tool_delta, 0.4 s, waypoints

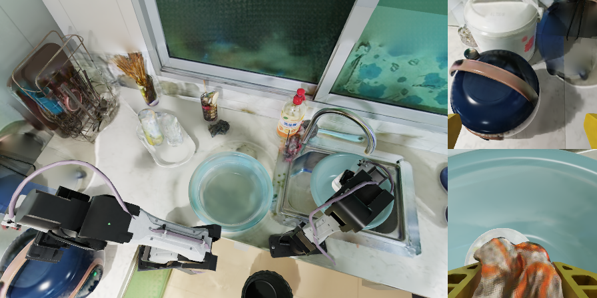R 517 957 392, 39 72 57, 84 -3 -54, 46. L -400 577 131, -80 60 11, 13 0 99, 94. Camera 972, -1 87 49, 100 1 0

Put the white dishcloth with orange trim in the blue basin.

R504494508505502500455 L500500500500500500501
